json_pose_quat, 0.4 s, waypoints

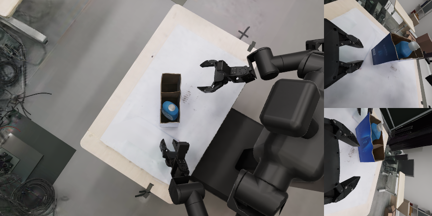R 371 -145 159, 74 33 -58, 40 -92 0, 108. L 319 191 57, 52 -45 -72, -82 -49 -29, 51. Camera 298 303 1442, 10 -17 -98, -85 -53 1
{"right": {"position": [0.371, -0.145, 0.159], "rotation": [0.094, -0.871, -0.183, -0.446], "gripper": 0.108}, "left": {"position": [0.319, 0.191, 0.057], "rotation": [0.053, 0.780, -0.502, 0.369], "gripper": 0.051}}

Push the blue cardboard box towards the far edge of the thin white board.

{"right": {"rotation": [0.094, -0.871, -0.183, -0.447]}, "left": {"position": [0.350, 0.138, 0.042], "rotation": [0.054, 0.778, -0.505, 0.369]}}
